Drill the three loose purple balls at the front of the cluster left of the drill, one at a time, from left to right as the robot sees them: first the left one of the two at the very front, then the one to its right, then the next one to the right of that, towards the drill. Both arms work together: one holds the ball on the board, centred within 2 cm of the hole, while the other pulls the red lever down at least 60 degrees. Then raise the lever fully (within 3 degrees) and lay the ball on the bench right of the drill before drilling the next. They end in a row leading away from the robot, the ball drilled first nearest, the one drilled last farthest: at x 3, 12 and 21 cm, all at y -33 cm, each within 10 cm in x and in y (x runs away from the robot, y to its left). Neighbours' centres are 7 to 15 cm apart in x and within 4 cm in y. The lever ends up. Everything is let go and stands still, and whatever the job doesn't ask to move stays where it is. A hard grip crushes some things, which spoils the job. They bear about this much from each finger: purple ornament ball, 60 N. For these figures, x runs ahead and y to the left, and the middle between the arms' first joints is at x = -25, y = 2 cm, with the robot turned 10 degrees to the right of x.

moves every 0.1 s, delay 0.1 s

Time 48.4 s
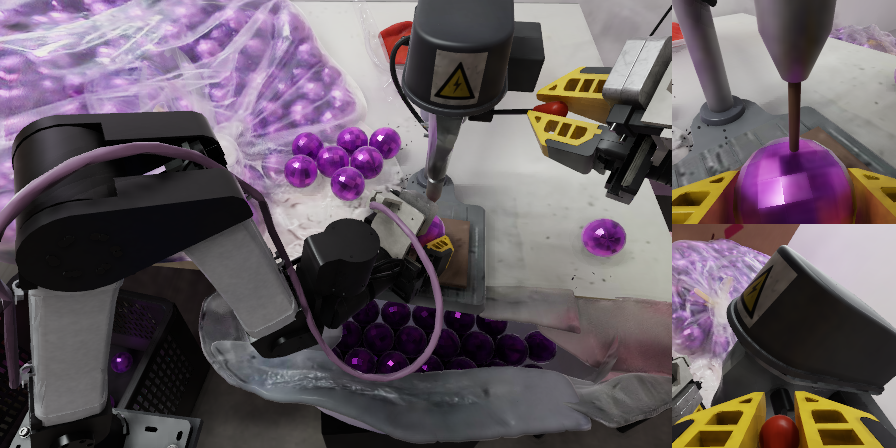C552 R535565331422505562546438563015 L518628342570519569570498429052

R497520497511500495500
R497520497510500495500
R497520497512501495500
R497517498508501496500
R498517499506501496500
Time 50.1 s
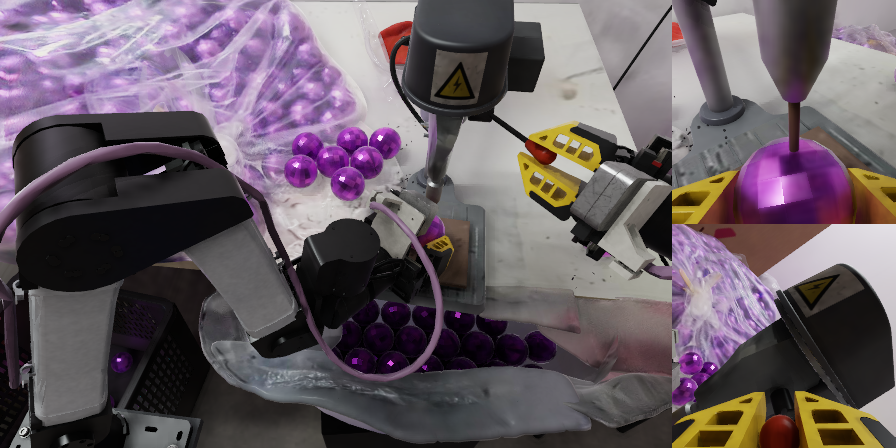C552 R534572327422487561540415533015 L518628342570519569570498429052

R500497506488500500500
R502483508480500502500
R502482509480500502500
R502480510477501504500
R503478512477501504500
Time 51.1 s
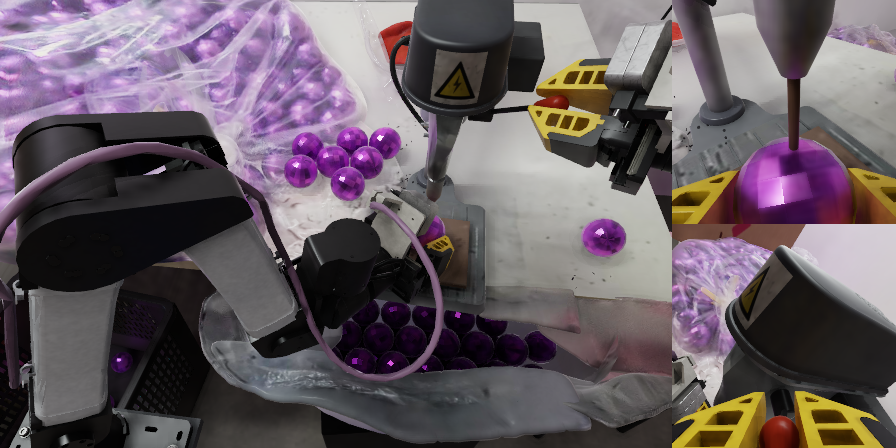C552 R535564332420511559544445571015 L519629342570519569570498429052

R506485521475503506500
R506487522475503506500
R507490523475503506500
R507492524475503505500 L499500499
R507494524475503505500 L499499499
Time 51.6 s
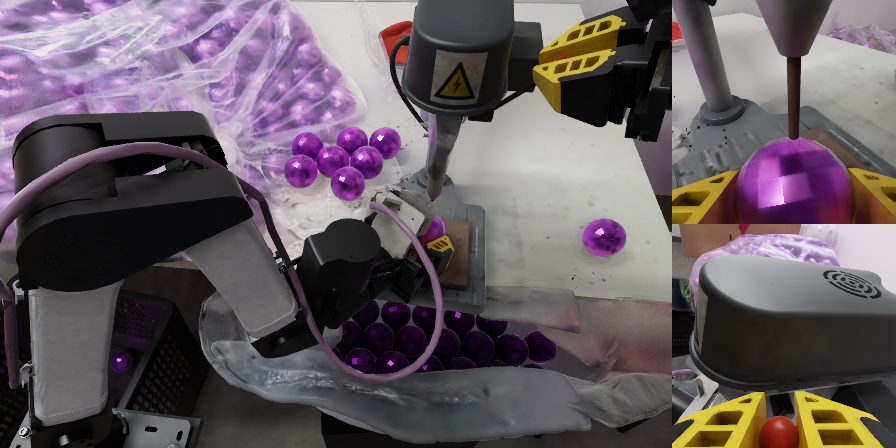C552 R537560339418525552547478585015 L519629342570519569570498429052

R507497524475503504500
R508500525476503504500
R506502519484503502500
R505503513492503500500
R505503510498503498540 L499499500499500501529
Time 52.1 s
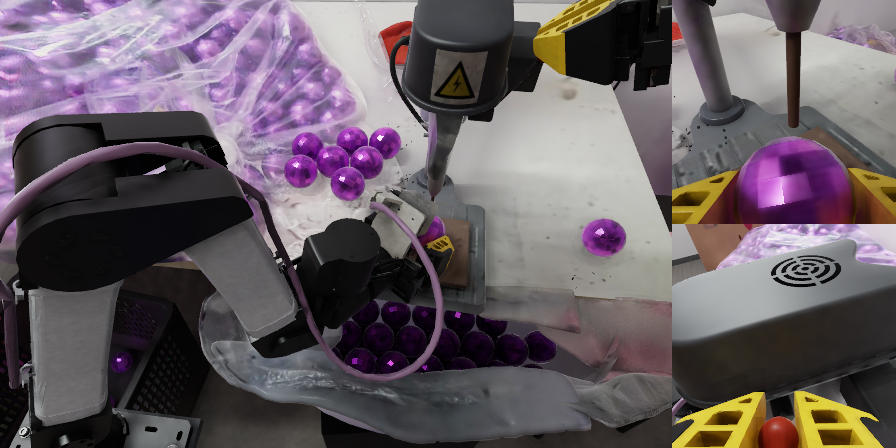C552 R538559345416534542547509588015 L519629342570519569570498429052

R505503511499504498540 L499499500499500501529
R505500509500504498524 L500493501501499498517
R504494505502503498500 L502485502503499495500
R503491503503502499500 L502486502503499495500
R502492502 L502486503503499495500
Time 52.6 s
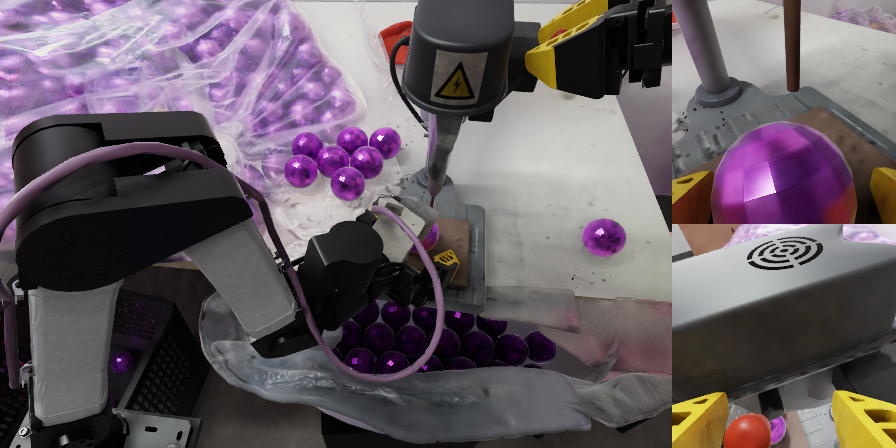C552 R539562348417537543549511586054 L517632341569524568570500429079

R509491488505499500500 L492486495502498496500
R515489475507497499500 L482485487501497496500
R515489472507496500500 L481485487501497496500
R516502473509496501500 L477485489496492496500
R517519477510496502500 L472486493490487496500
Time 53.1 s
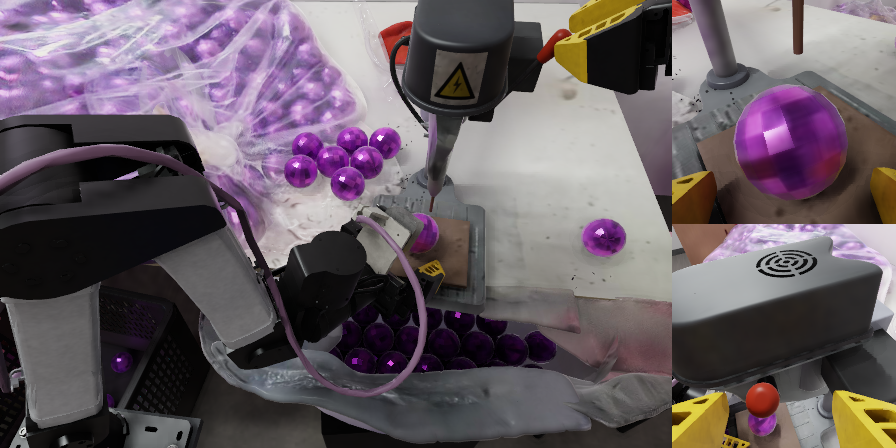C552 R544558344419536547551504586054 L512632337568527568570500429079

R512538485508497503511 L470486500487484496500
R502542492508496504511 L471488506486483496500
R493536497510496503507 L475495510486484498500
R490532498511496504500 L477500512485484499500
R488530498511496504500 L477498517486484499500
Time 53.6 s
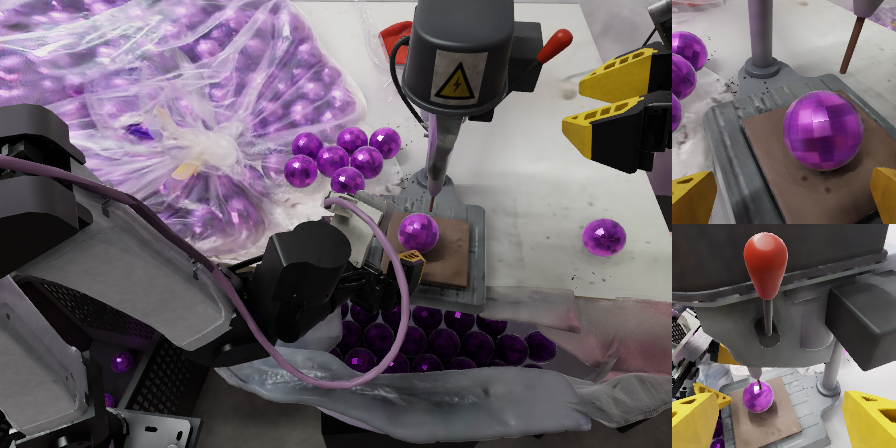C552 R548574340419533549553502585065 L503626334560534572579489440079

R487530497510496504500 L481494520487484498500
R487531497510496504511 L484488523488483496495
R487532496510496504511 L485485524487483495495
R489528496509496503506 L486486522488484495491
R488529497508497503500 L485485523488484495491
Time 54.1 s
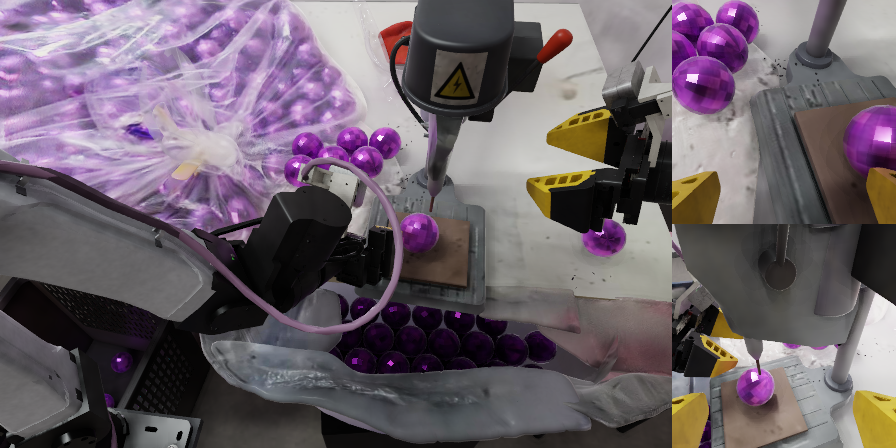C552 R545589338418528550552499586075 L497624339548546575587481455075

R488532498508497504500 L484485523487483495493
R489528498506497503500 L488487519489486495500
R489528499506498503500 L489487523488485494500
R487525501508499503500 L489490526487484493500
R485530501507499503500 L491496530486482493500
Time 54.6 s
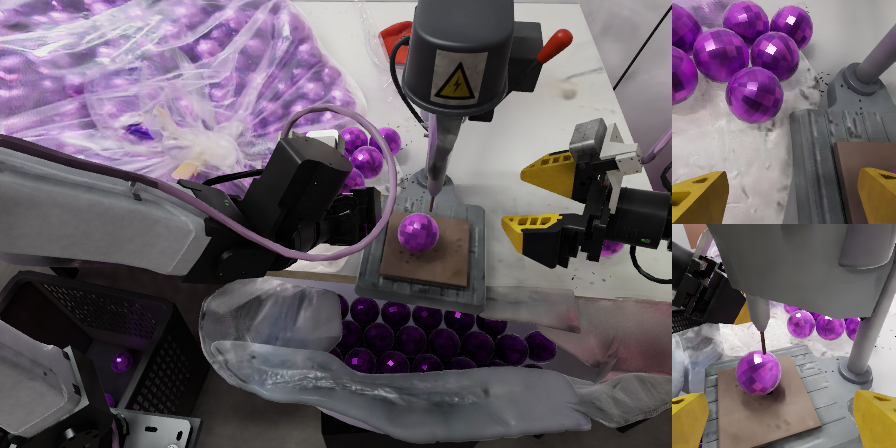C552 R541604337416523548549498587075 L492620347534556575593472478066

R485531502505500502500 L494505529486482493500
R490514504507500502500 L497512518488487496500
R490508504507501501500 L499515512490489497500
R490507503506501501500 L502511511492491496500
R488513501503500501500 L505507514494491496500
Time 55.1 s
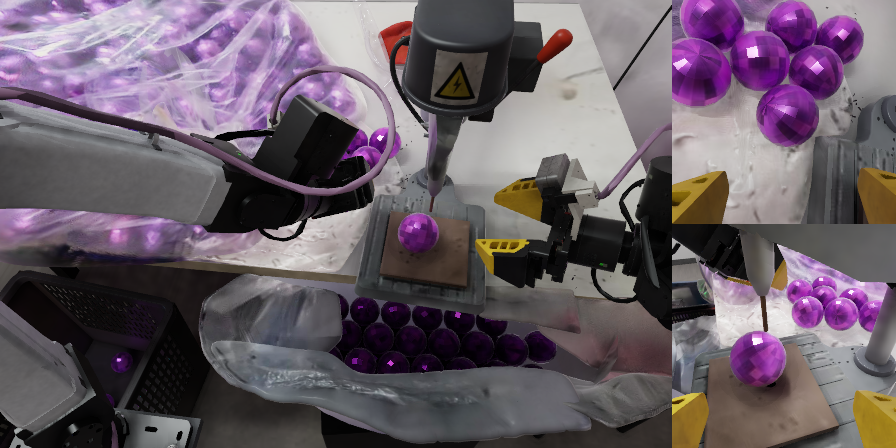C552 R537614338415521548549498587075 L490621354525565572594467498066

R490515499500500501500 L505505514497493496500
R492511498 L505503512498495497500
R493508497500500500500 L504502510499496497500
R494508496 L505501511500496498500
R494510495498499500500 L505501511501497498500
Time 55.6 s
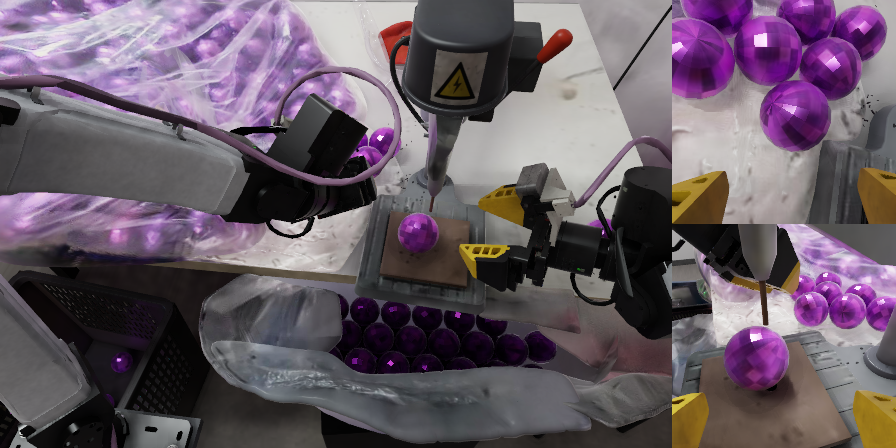C552 R533618340414520548548498587075 L491624355521569569594465506066

R494511495 L505501512501497498500
R494511496 L504500512501497498500
R495508496 L505497512502497497500
R497505497 L506495512502497497500
R498502497 L506494511503498497500
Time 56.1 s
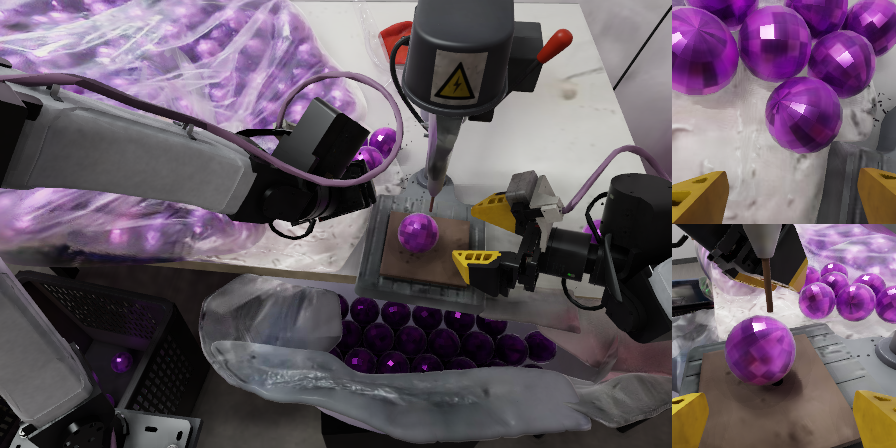C552 R531622340414521547548500588075 L491627356520571568594467508066

R498502496 L506494511503498497500
R498502496 L505494510503498497500
R498503495 L505494510502498497500
R499503495 L505494509502498497500
R500504496 L503495507502498498500
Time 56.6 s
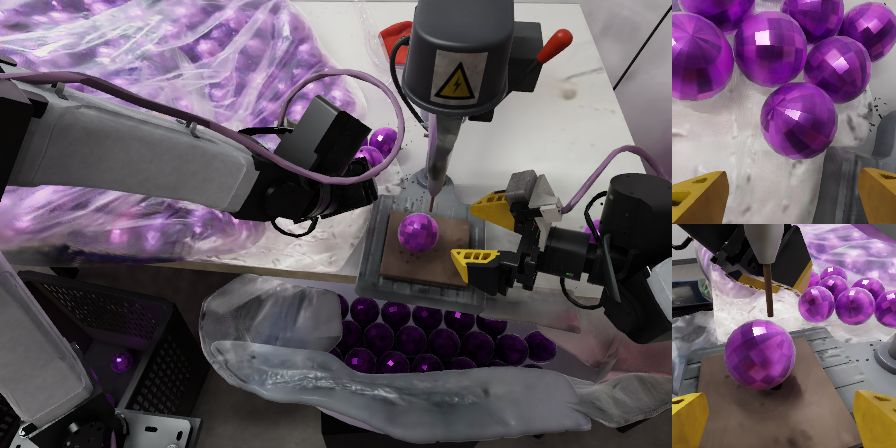C552 R531621340414520547548498588075 L492626357520570568593465508066

R500503497 L502497503
hold
hold
hold
hold
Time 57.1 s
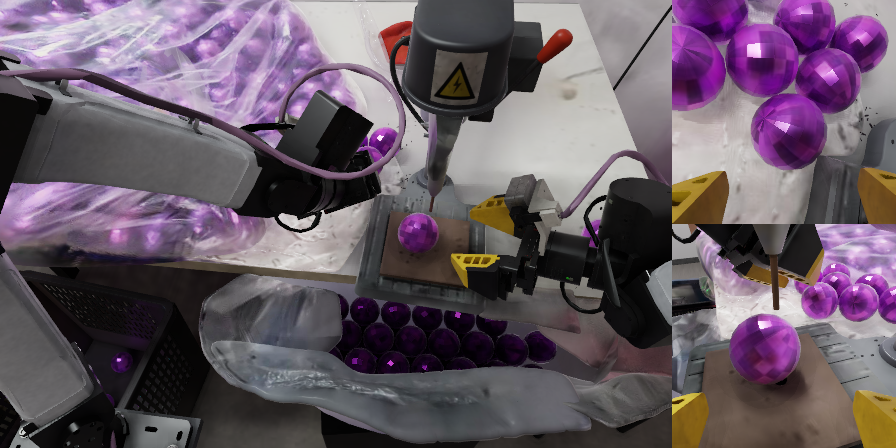C552 R531622339414520547548499588075 L493625358521569569593463509066

hold
hold
hold
hold
hold
R490501498
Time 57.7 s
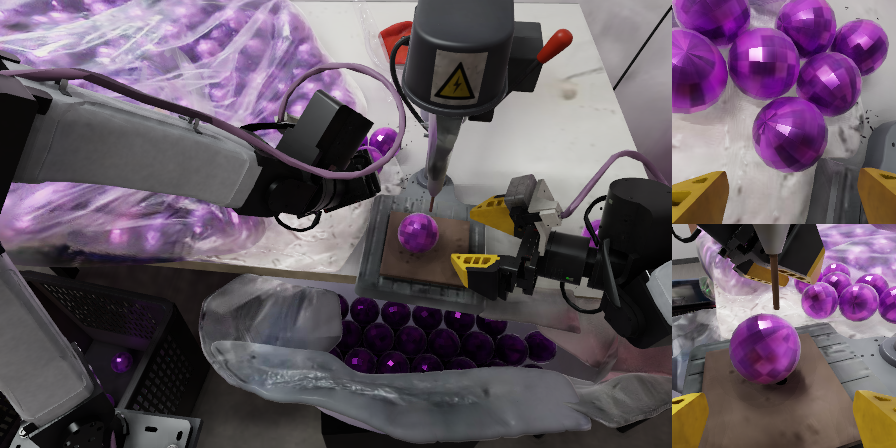C552 R531622339414520547548499588075 L492625359520569570593464509066

R481502496
R475503501
R476504510
R479503518
R479500523502503500500
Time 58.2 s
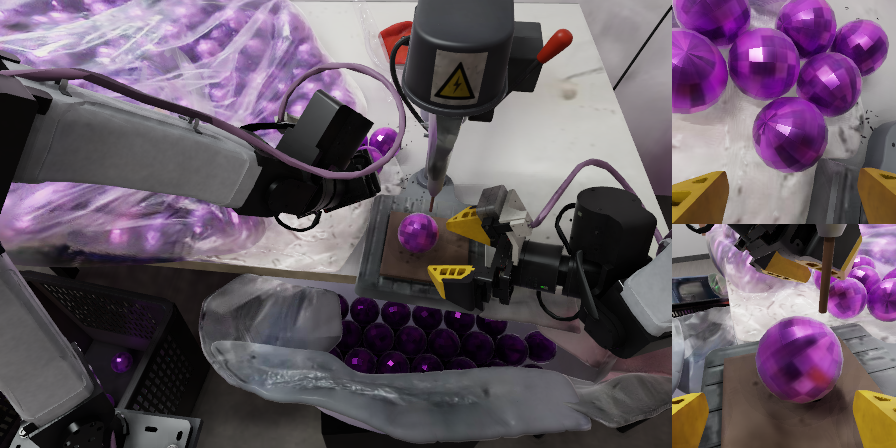C552 R523625336413522543545501589075 L492625359520568570593464509066

R482497520503503501495
R486497517502503501495
R493498512502503501491
R497497510502502500491
R499495508502502501491
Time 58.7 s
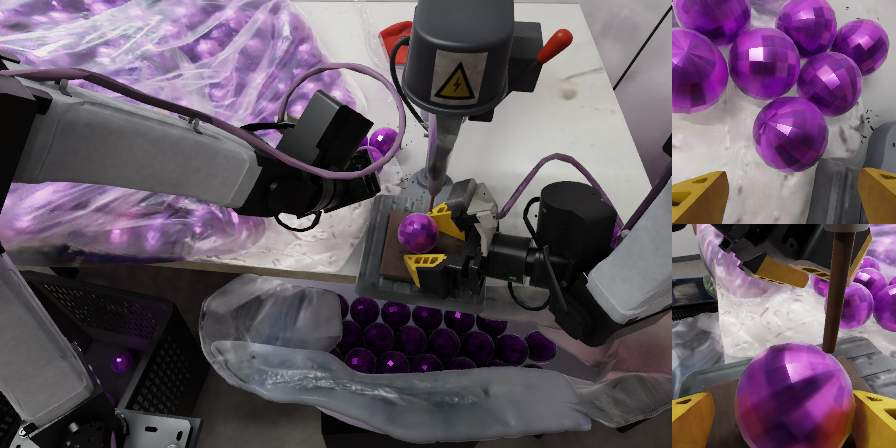C552 R516626341414523545546501589066 L492625359520569570593464509066

R499495507502501501491
R499495507502501501491
R499495506502500501491
R499496505502500500491
R500498503501500500491
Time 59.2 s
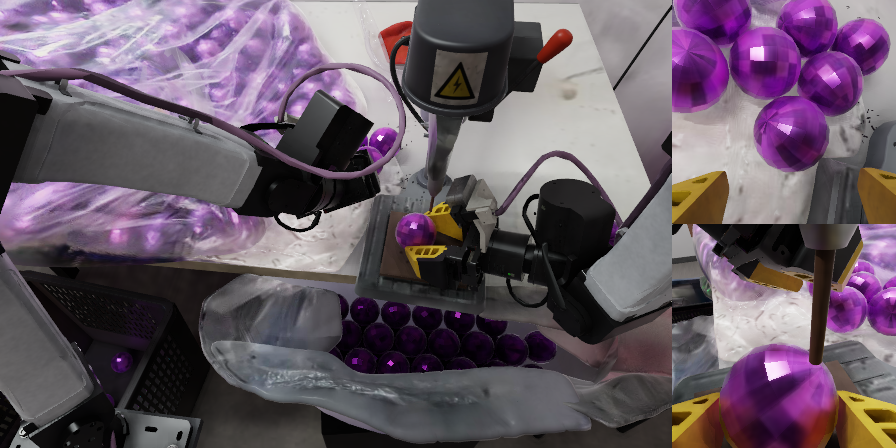C552 R516625342414522546547500588053 L492625359520569570593464509066

R500499501501500500495
R501500501501500500495
R512501500498499499495 L502506506
R523502500496498498506 L504512512
R534502502491501495500 L506515515
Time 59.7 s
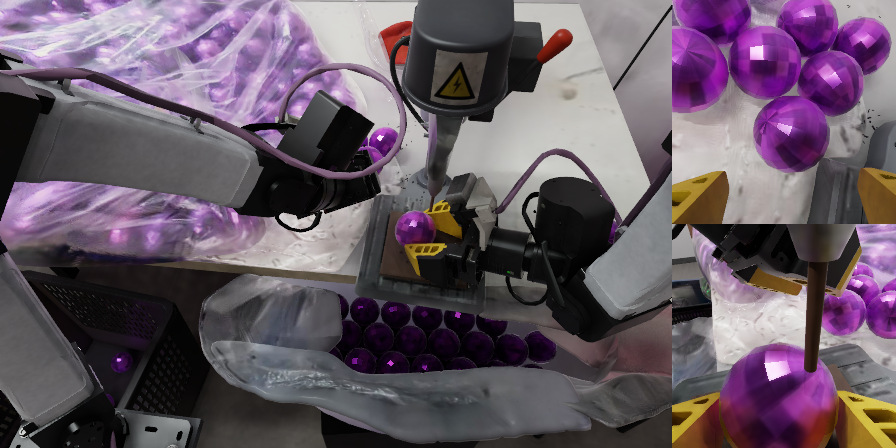C552 R517626343414522546547501588053 L493626359519569570593464509066

R541499504489504492500 L506514518
R541497504487505489500 L506510518502501498500
R541498505485506488500 L508507518502502497500
R527504499487503491500 L507502512502503497500
R528508497485504491500 L507501510502503497500
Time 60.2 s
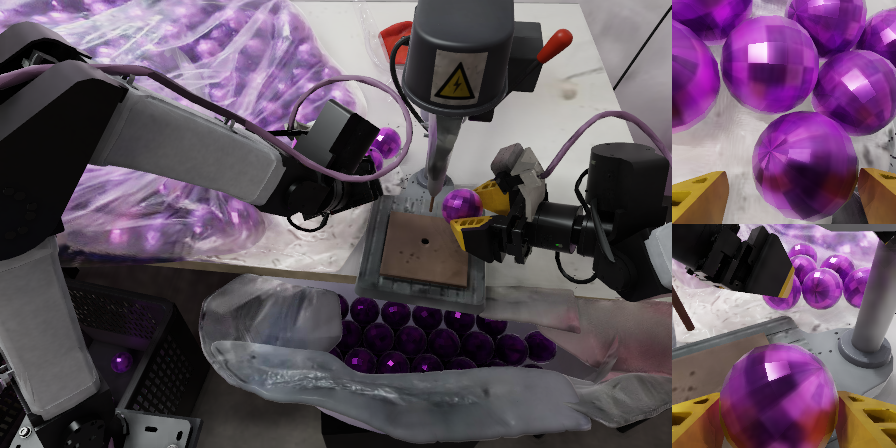C552 R532622349421532552556502583053 L493633364517570569593466512066

R531509498484505490500 L507501509502503497500
R530503502487506491500 L506502508501503498500
R535495508490507490500 L505502507501502498500
R535496507489508489500 L504501505501502498500
R535498507488508490500 L504500505501502498500
